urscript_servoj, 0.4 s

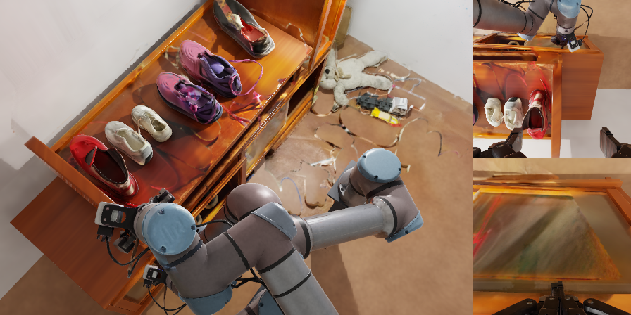R joints 145 -21 89 -184 -123 48, 428 348 382, 67 0 -74, 0 100 0, 0. L joints 72 -127 111 -102 -82 -15, 367 311 1001, 49 -1 -87, 0 100 -1, 88. Camera 45 376 1871, 25 -33 -91, -79 -61 0
servoj([2.5385, -0.3746, 1.5515, -3.2185, -2.1534, 0.8384]) # right
rq_move(254) # right
servoj([1.2623, -2.2225, 1.9435, -1.7782, -1.4323, -0.2619]) # left
rq_move(0) # left

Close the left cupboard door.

servoj([2.5365, -0.3698, 1.5464, -3.2246, -2.1577, 0.8330]) # right
